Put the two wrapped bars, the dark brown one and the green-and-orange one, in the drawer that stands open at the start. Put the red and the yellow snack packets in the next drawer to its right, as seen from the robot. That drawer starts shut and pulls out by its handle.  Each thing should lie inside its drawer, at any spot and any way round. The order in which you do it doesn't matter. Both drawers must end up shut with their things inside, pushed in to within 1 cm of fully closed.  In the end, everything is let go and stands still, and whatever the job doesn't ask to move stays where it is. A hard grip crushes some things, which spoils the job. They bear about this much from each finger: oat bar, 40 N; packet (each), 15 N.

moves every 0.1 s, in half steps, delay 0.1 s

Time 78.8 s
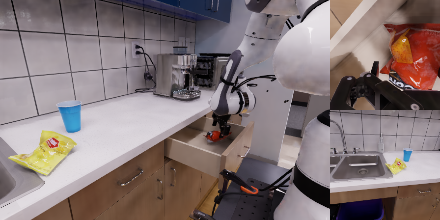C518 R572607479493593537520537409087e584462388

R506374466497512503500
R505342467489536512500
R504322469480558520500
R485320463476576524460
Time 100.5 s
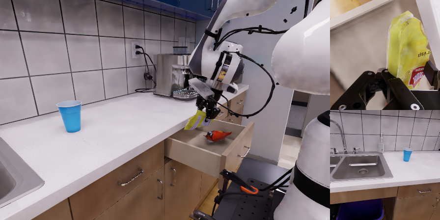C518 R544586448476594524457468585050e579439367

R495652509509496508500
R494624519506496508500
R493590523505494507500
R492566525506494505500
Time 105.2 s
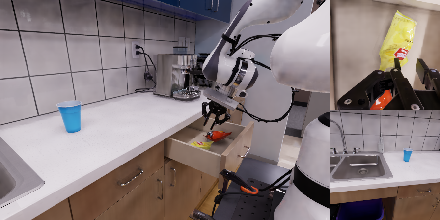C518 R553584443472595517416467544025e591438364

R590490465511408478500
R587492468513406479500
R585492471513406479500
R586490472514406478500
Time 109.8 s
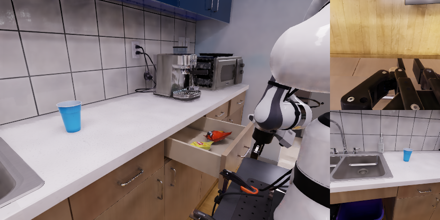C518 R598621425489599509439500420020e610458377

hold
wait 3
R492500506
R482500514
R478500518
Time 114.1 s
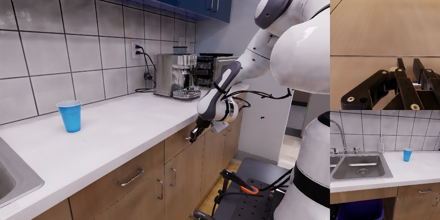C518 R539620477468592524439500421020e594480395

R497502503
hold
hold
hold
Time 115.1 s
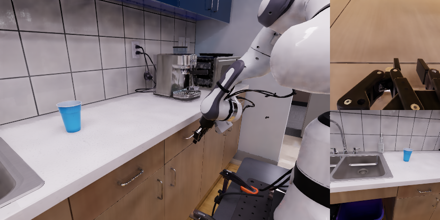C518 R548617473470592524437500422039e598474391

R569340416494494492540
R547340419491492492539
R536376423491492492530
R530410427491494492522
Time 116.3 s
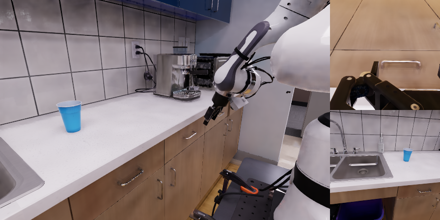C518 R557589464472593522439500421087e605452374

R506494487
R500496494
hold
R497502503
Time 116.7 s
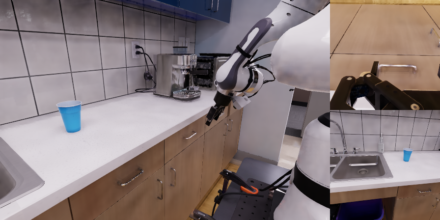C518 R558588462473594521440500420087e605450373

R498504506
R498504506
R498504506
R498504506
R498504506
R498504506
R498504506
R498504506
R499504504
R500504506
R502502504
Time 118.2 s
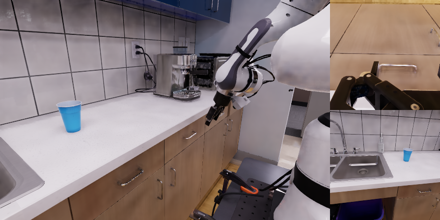C518 R558589462473594521439500420087e605450373

hold
hold
hold
hold
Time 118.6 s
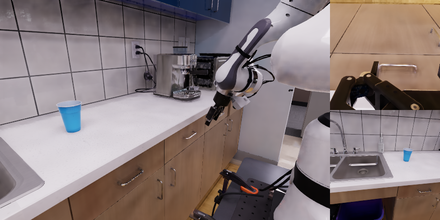C518 R557589462473594521439500420087e605450373

hold
hold
hold
hold
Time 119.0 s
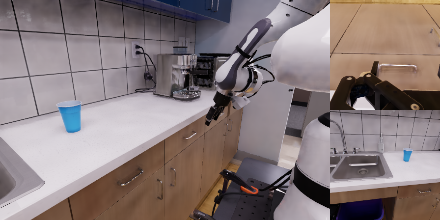C518 R557589462473594521439500420087e605450373

hold
hold
hold
hold
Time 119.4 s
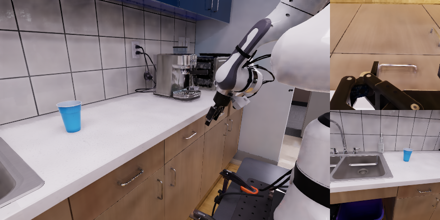C518 R557589462473594521439500420087e605450373

done
